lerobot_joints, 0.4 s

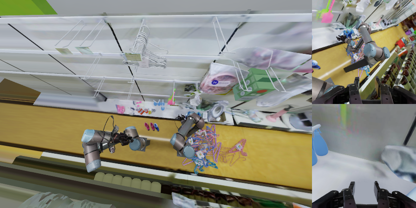R joints 55 18 96 -248 -54 -216, 547 -302 279, 79 17 -59, 26 -96 7, 44. L joints 33 -169 115 -77 -112 -214, 53 253 1131, 0 -71 -71, -51 -61 61, 36. Camera 81 2 1898, 37 10 -92, 11 -99 -6
{"right_j1.pos": 55.4, "right_j2.pos": 18.2, "right_j3.pos": 95.6, "right_j4.pos": -247.9, "right_j5.pos": -53.9, "right_j6.pos": -216.1, "right_grip.pos": 50, "left_j1.pos": 33.0, "left_j2.pos": -169.0, "left_j3.pos": 115.3, "left_j4.pos": -76.6, "left_j5.pos": -112.3, "left_j6.pos": -214.2, "left_grip.pos": 42}

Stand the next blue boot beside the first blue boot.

{"right_j1.pos": 35.6, "right_j2.pos": 15.1, "right_j3.pos": 100.0, "right_j4.pos": -245.4, "right_j5.pos": -42.5, "right_j6.pos": -225.3, "right_grip.pos": 50, "left_j1.pos": 33.0, "left_j2.pos": -169.0, "left_j3.pos": 115.3, "left_j4.pos": -76.6, "left_j5.pos": -112.3, "left_j6.pos": -214.2, "left_grip.pos": 42}
